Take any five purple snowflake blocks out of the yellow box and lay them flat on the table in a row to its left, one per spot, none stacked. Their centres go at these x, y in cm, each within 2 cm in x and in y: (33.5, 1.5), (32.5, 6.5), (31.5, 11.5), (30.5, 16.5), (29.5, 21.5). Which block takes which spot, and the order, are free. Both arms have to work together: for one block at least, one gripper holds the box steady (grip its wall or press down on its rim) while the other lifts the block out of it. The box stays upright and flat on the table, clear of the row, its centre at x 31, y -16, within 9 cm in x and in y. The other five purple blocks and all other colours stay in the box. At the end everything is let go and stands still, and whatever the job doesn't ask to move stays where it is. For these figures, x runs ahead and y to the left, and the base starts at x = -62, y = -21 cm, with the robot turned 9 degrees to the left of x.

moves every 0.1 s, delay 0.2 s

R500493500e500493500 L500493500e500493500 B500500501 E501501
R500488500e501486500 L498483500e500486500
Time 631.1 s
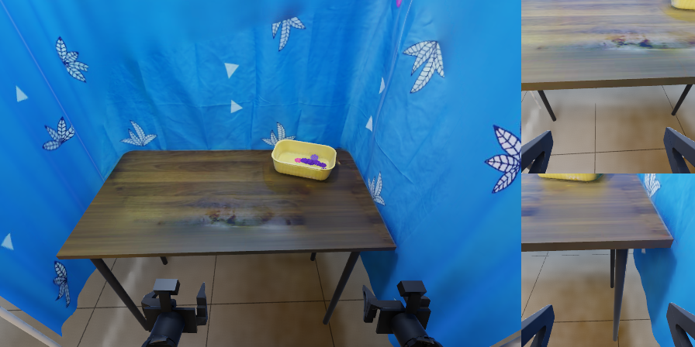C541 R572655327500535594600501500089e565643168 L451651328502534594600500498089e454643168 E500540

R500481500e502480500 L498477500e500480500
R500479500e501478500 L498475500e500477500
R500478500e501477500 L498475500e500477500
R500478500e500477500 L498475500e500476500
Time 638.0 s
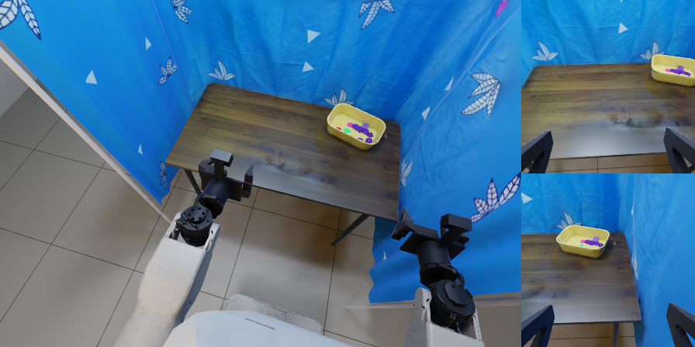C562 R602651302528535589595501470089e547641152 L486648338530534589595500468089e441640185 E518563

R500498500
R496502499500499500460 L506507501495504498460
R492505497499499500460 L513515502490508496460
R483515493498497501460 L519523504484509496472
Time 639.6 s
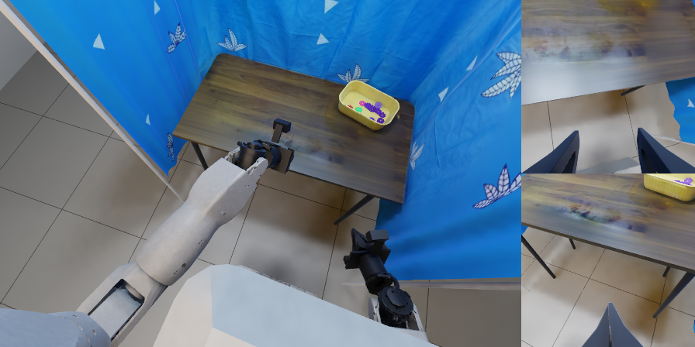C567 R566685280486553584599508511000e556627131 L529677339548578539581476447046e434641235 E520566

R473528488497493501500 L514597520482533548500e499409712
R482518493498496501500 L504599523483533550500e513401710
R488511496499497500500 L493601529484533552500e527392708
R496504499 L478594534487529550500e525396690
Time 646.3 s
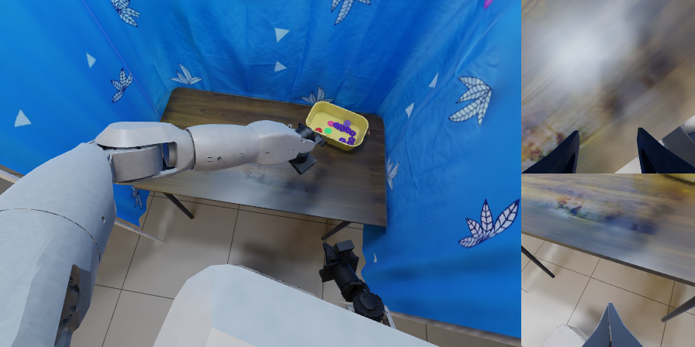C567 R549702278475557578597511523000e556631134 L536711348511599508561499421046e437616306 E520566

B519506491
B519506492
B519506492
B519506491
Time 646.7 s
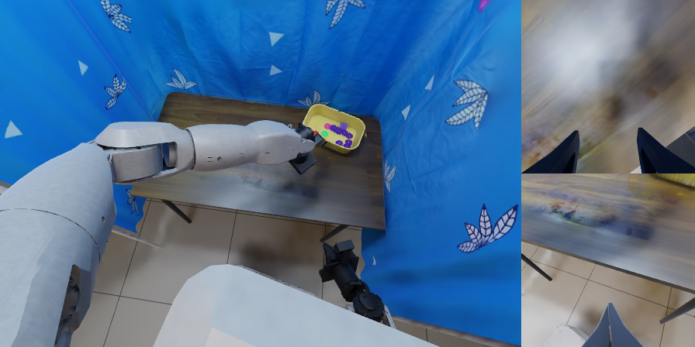C567 R545701280475557578597511523000e551630137 L532710350512599508561499420046e432615308 E520566

B519506491
B518506491
B518507491
B518507491
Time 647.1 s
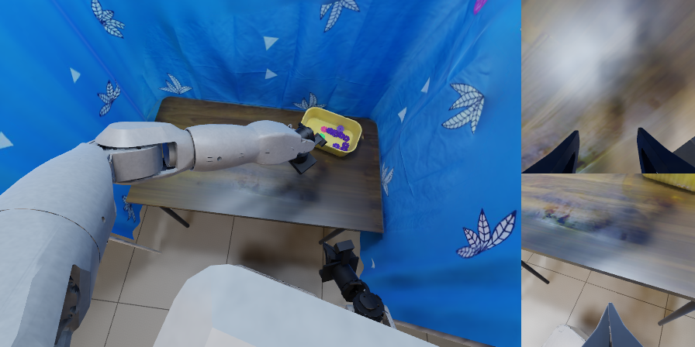C567 R548702277475557578597511523000e554631133 L535711347512599508561499420046e435616305 E520566

B519507491
B519506491
B519506491
B519506492
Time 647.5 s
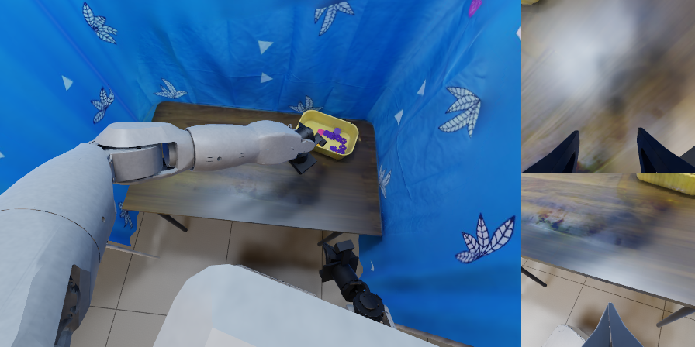C567 R551701279475557578597511522000e556630136 L538711349512599508560499420046e438615308 E520566

B519506492
B519506491
B519506491
B519507491
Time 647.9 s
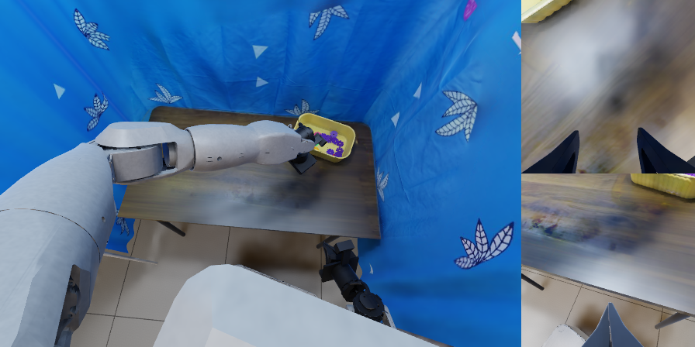C567 R550701278475557578597511523000e555630134 L536710348512599508561499420046e437615306 E520566

B519507491
B519507491
B519506491
B518506491
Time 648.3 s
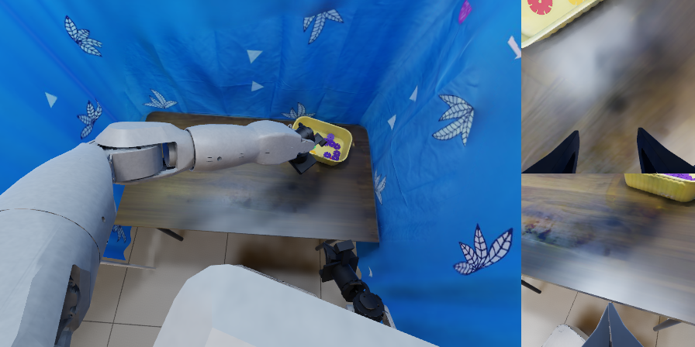C567 R548702279475557578597511522000e554631135 L535711349512599508560499420046e436616307 E520566

B518506491
B518506491
B519506491
B519506491
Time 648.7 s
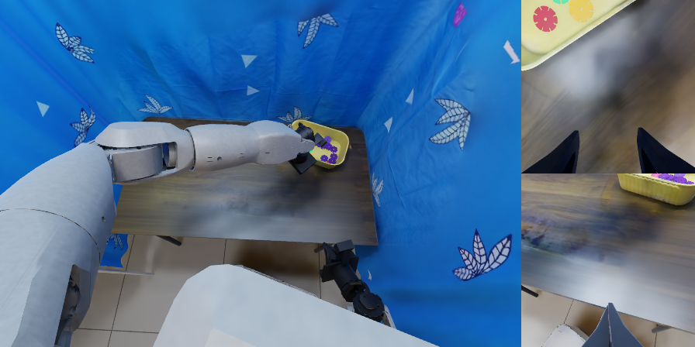C567 R549701278475557578597511523000e556630135 L535710348511599508561499421046e436615306 E520566

B519506491
B519506491
B519506492
B519506492
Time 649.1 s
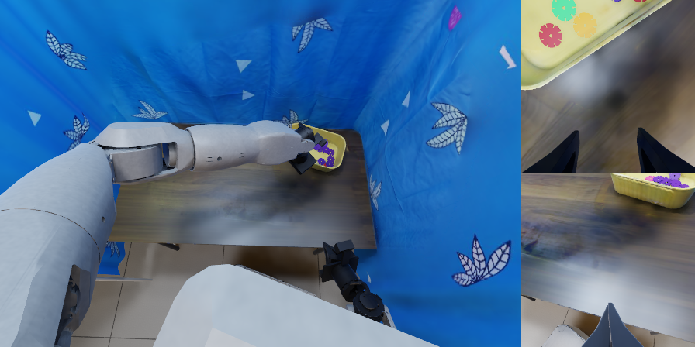C567 R550701277474557578597511523000e556630134 L536710347511599508561499421046e437615304 E520566

B519505491
B519505491
B519505491
B519505491
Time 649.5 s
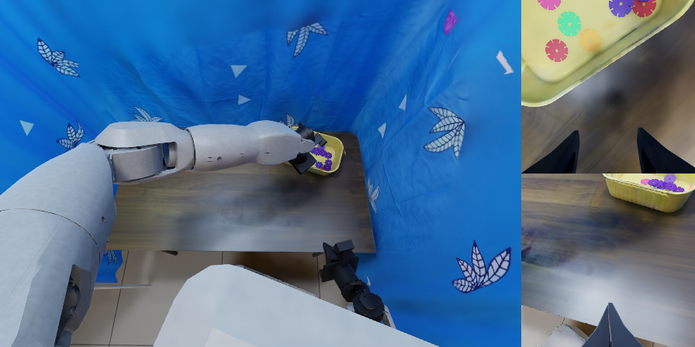C567 R548701278474557578597511523000e555630134 L534710348511599508561499421046e435615305 E520566

B519505491
B519505491
B519504491
B519504491
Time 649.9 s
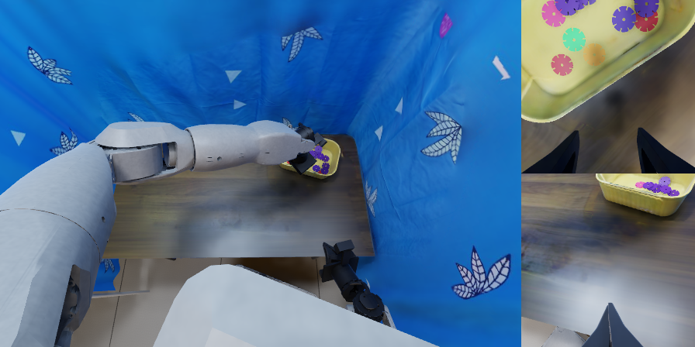C567 R550699278474557578596511524000e558628134 L536709348511599508562499421046e437614304 E520566

B520504491
B520504491
B520504491
B520504491
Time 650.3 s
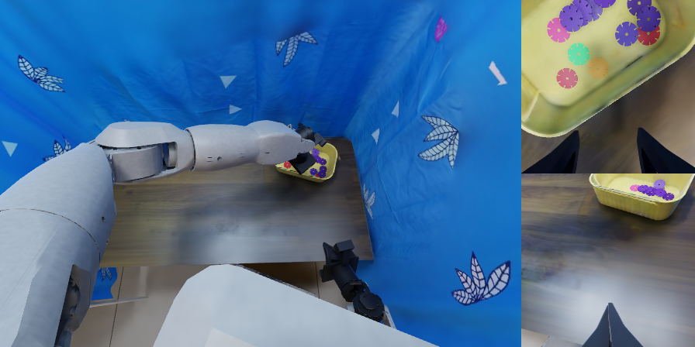C567 R548703278474557578597511524000e555632135 L534713348511599508561499421046e435618305 E520566

B520504492
B519504492
B519503491
B519503491
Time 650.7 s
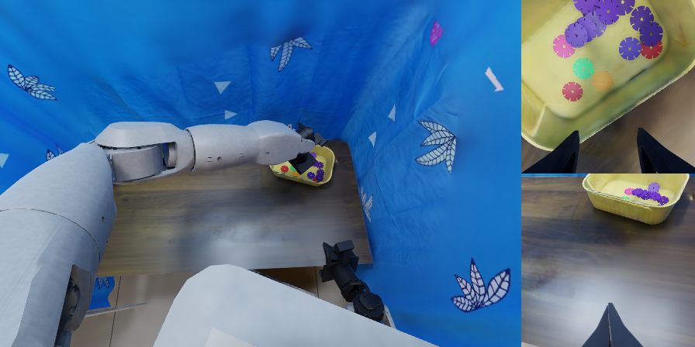C567 R548703277474557578596511524000e556632133 L534713347511599508561499421046e435617304 E520566

B519503491
B520504491
B520504491
B520504491
